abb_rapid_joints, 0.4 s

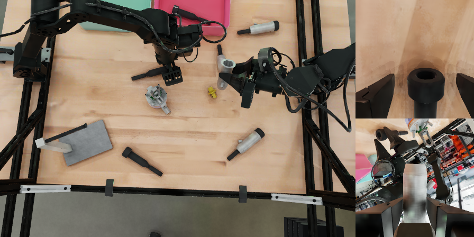R joints 31 59 31 6 44 47, -50 -133 215, 27 92 -28, -80 37 48, 30. L joints 7 127 95 -52 3 -11, 34 20 25, -5 -10 -99, -95 -29 7, 57. Camera -309 -16 884, 20 0 -98, 4 -100 0
T_ROB_R: MoveAbsJ [31.0,59.2,30.6,6.3,43.7,46.7], vmax, fine, tool0;
T_ROB_R: g_MoveTo 29.7;
T_ROB_L: MoveAbsJ [7.0,126.6,95.0,-52.5,2.6,-10.7], vmax, fine, tool0;
T_ROB_L: g_MoveTo 56.6;

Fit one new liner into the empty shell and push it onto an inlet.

T_ROB_R: g_MoveTo 0.0;
T_ROB_L: MoveAbsJ [7.0,127.3,95.2,-52.3,2.6,-10.7], vmax, fine, tool0;
T_ROB_L: g_MoveTo 0.0;
